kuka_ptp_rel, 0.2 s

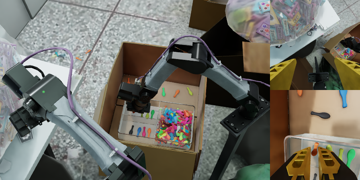R joints 41 142 76 -10 18 85, 366 -56 -144, 38 -8 -92, -67 -71 -22, 14. L joints 12 78 98 -83 7 10, 277 349 303, 46 -2 -89, 0 -100 2, 93. Camera -279 463 1094, 47 -38 -80, -63 -78 0

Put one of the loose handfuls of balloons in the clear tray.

R: PTP_REL {A1 0.01, A2 0.09, A3 0.32, A4 -0.23, A5 0.04, A6 0.01}
R: GRIP(0.0)
